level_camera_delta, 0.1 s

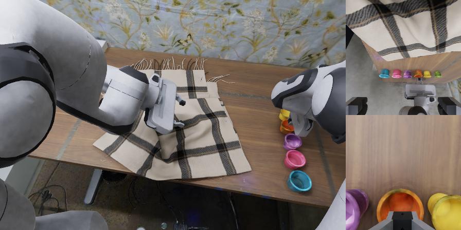R 488 745 532, -1 100 2, 12 -2 99, 0. L 29 591 457, 85 53 -7, 8 0 100, 78. Camera 807, 0 80 60, 100 0 0

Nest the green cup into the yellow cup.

R504471521498475499500 L500500500500500500499
